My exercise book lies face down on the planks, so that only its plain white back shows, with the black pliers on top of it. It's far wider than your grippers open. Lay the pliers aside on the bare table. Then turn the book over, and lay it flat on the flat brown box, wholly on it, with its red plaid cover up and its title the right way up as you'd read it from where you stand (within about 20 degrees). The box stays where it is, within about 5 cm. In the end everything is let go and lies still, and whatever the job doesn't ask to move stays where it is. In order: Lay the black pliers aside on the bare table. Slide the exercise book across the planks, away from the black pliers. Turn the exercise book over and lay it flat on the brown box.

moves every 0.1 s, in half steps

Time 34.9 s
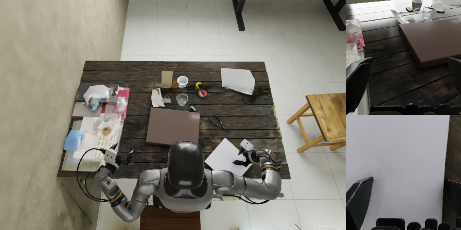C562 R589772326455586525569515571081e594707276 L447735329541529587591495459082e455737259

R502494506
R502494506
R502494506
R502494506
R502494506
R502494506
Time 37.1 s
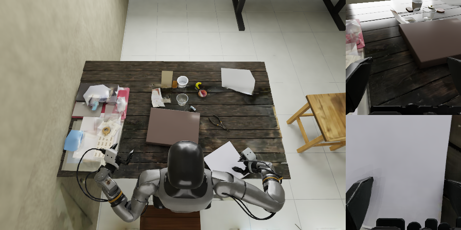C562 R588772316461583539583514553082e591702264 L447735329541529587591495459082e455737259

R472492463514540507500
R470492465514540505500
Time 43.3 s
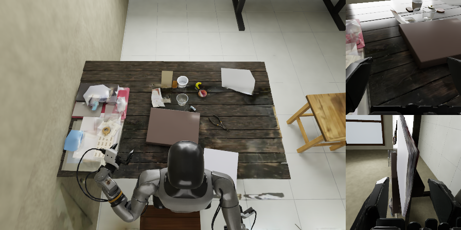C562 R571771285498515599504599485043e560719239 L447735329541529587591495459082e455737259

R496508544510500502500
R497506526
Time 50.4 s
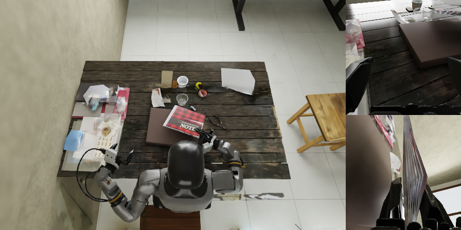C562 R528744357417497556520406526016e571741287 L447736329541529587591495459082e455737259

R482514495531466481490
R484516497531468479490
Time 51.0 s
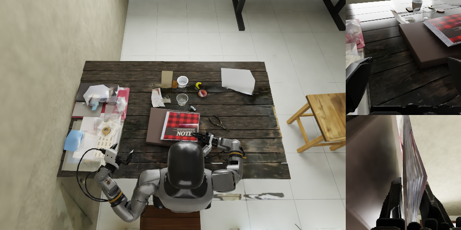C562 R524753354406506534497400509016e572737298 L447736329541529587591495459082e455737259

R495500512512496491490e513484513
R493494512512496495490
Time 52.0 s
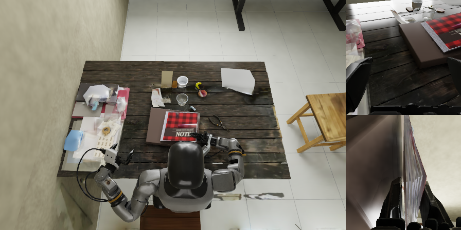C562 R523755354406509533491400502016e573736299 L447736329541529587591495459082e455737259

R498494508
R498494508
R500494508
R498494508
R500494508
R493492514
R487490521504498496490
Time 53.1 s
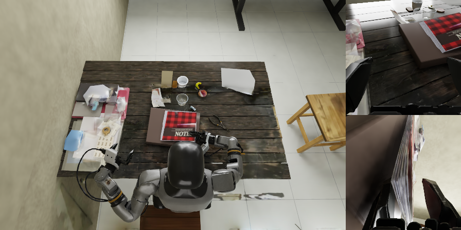C562 R521757356408521532480402506033e572736300 L447736329541529587591495459082e455737259

R491476512495498476512
R493480512493498470508
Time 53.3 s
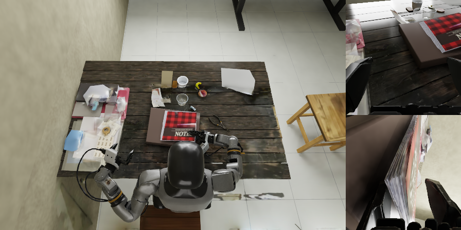C562 R520757356410530531472405509040e572736300 L447736329541529587591495459082e455737259

R502480508495500472510e514486509
R512482503495500476506e522482503
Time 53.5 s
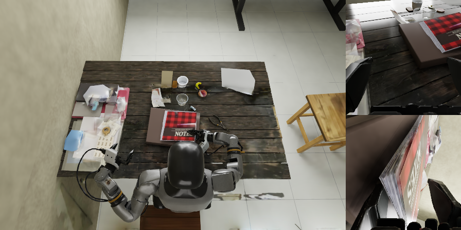C562 R520757356412537530465407511044e572736301 L447736329541529587591495459082e455737259

R530484497499502486500
R542484490502504496500
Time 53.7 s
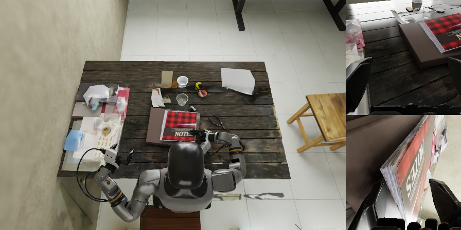C562 R523757355415543529459410513047e575735300 L447736329541529587591495459082e455737259

R555472485506508502500
R557464487506508504500
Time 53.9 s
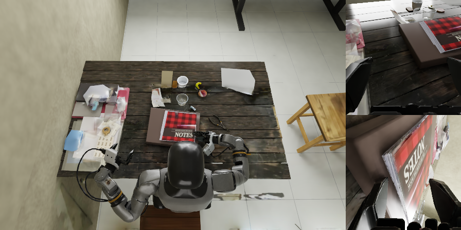C562 R528757353416543532460410515047e577734297 L447736329541529587591495459082e455737259

R540462494508506504500
R540434490513510511500
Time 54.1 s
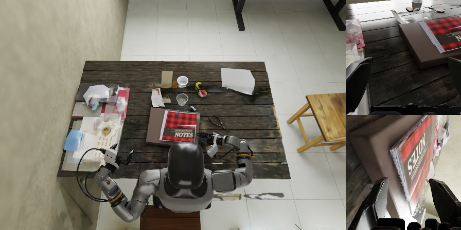C562 R533756351416543534460410517047e580733294 L447736329541529587591495459082e455737259

R551414482515518515500
R540424490513514511500
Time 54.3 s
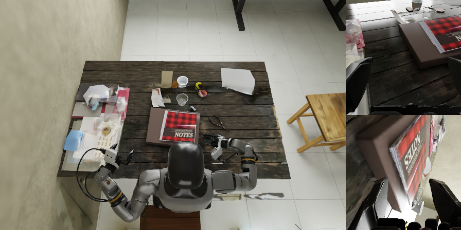C562 R538751348417540539464408518047e583731288 L447736329541529587591495459082e455737259

R514442507512506509500
R499466516510500506500
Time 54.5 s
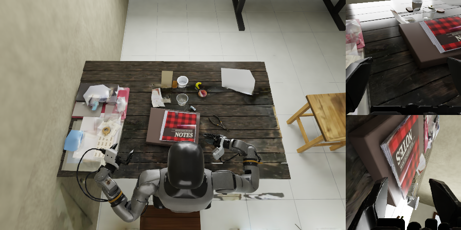C562 R539747348417538541466407516047e584730286 L447736329541529587591495459082e455737259

R501478512508500502500
R501480512506500502500
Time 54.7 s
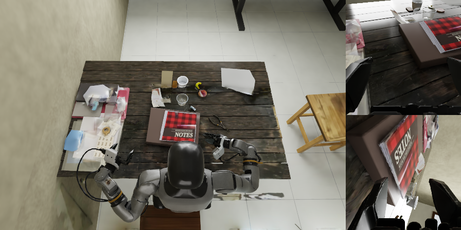C562 R539747348417537541466407516047e584730286 L447736329541529587591495459082e455737259

R501482512506502502500
R500482510506500502500
R500482510506500502500
R500482510506500502500
R500482510506500502500
R500482510506500502500
R500482510506500502500
R501482512506500502500
R501482512506500502500
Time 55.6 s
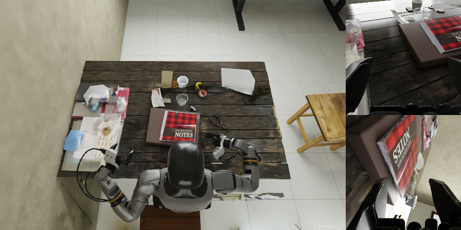C562 R539746348417537541466407515047e584730286 L447736329541529587591495459082e455737259

R500486508
R500490506
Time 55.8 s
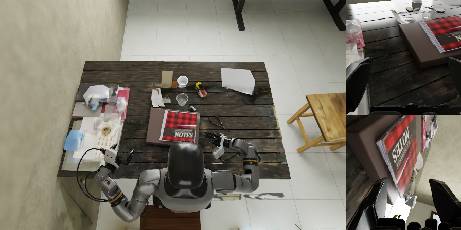C562 R539746348417537541466407515047e584730286 L447736329541529587591495459082e455737259

R500488508
R500490506
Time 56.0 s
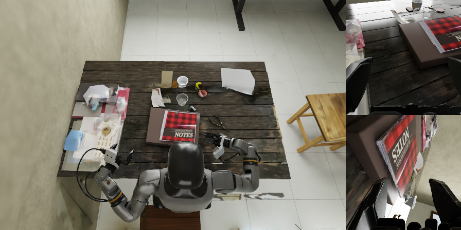C562 R539746348417537541466407515047e584730286 L447736329541529587591495459082e455737259

R500490506
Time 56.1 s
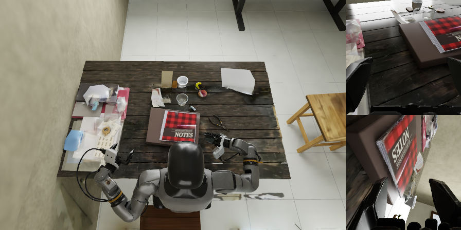C562 R539746348417537541466407515047e584730286 L447736329541529587591495459082e455737259

done
